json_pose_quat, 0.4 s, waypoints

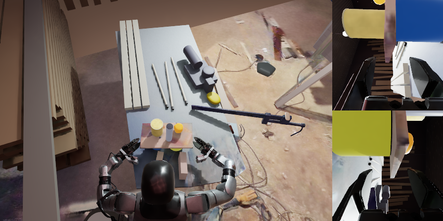R 337 -183 112, 66 75 -2, 2 1 100, 52. L 325 134 113, 71 -71 -2, -3 0 -100, 50. Camera -88 -6 1096, 53 -1 -85, 1 -100 2
{"right": {"position": [0.337, -0.183, 0.112], "rotation": [0.244, 0.259, 0.666, 0.656], "gripper": 0.052}, "left": {"position": [0.325, 0.134, 0.113], "rotation": [0.262, -0.279, 0.656, -0.650], "gripper": 0.050}}

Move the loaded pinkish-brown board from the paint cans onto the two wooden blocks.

{"right": {"position": [0.342, -0.179, 0.119], "rotation": [0.247, 0.256, 0.663, 0.659], "gripper": 0.046}, "left": {"position": [0.330, 0.130, 0.119], "rotation": [0.266, -0.276, 0.653, -0.653], "gripper": 0.049}}
